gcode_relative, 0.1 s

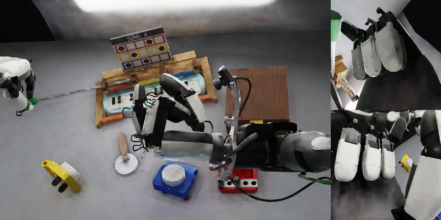R 402 4 238, 73 67 -9, 65 -73 -22, 26, tips 39 100 69, 42 48 75, 22 76 5, 36 77 -8, 48 76 -26. L 507 397 46, 12 -42 -90, 96 28 0, 14, tips 37 -86 63, 37 -44 65, 23 -70 6, 37 -68 -8, 51 -65 -21. Camera 6 -211 719, 56 29 -77, 20 -96 -22

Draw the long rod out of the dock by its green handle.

T1 G91 G1 X0.0 Y0.0 Z0.0 A0.0 B0.0 C0.0 S33.0
T2 G91 G1 X-0.1 Y-0.1 Z-0.4 A0.0 B0.0 C0.0 S8.3
